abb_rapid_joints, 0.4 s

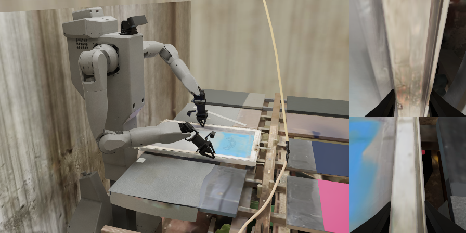R joints -6 -7 34 93 -35 -37 -41, 591 12 24, 76 4 -65, 6 -100 0, 37. L joints 43 82 -82 -108 -67 -36 35, 407 446 24, 15 1 -99, -6 100 0, 37. Camera 980 -1645 873, -33 88 -34, 94 35 0
T_ROB_R: MoveAbsJ [-5.9,-7.4,34.3,93.4,-34.6,-37.1,-41.2], vmax, fine, tool0;
T_ROB_R: g_MoveTo 37.4;
T_ROB_L: MoveAbsJ [43.0,81.9,-82.0,-107.6,-66.6,-35.6,35.4], vmax, fine, tool0;
T_ROB_L: g_MoveTo 37.4;

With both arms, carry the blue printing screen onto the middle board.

T_ROB_R: MoveAbsJ [-5.9,-7.3,34.4,93.4,-34.5,-37.1,-41.2], vmax, fine, tool0;
T_ROB_R: g_MoveTo 71.3;
T_ROB_L: MoveAbsJ [43.1,81.8,-81.9,-107.5,-66.5,-35.7,35.6], vmax, fine, tool0;
T_ROB_L: g_MoveTo 70.7;
